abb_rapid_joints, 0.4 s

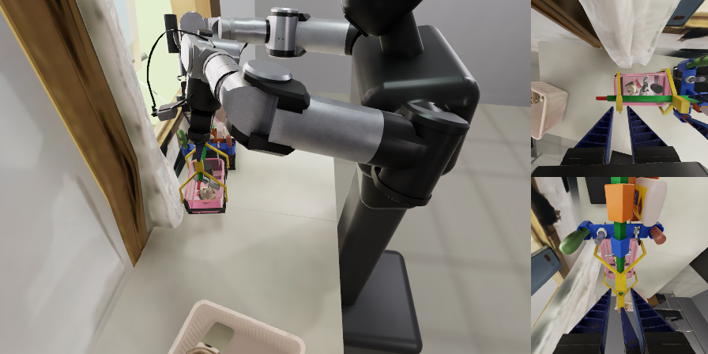R joints -90 -37 51 -41 -100 92 15, 492 -81 265, -7 37 -93, -98 -18 1, 37. L joints -109 30 -81 -67 89 90 18, 468 34 270, 23 17 -96, 17 -98 -13, 27. Camera 215 637 828, 8 -70 -71, -99 -12 1
T_ROB_R: MoveAbsJ [-89.9,-37.2,51.2,-41.2,-99.7,91.6,14.7], vmax, fine, tool0;
T_ROB_R: g_MoveTo 36.6;
T_ROB_L: MoveAbsJ [-108.6,30.0,-81.1,-66.7,89.5,89.6,17.7], vmax, fine, tool0;
T_ROB_L: g_MoveTo 26.7;

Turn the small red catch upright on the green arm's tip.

T_ROB_R: MoveAbsJ [-86.6,-48.4,51.4,-61.4,-97.4,91.6,13.3], vmax, fine, tool0;
T_ROB_R: g_MoveTo 54.0;
T_ROB_L: MoveAbsJ [-109.8,43.2,-81.9,-97.9,82.5,87.2,-2.1], vmax, fine, tool0;
T_ROB_L: g_MoveTo 9.2;
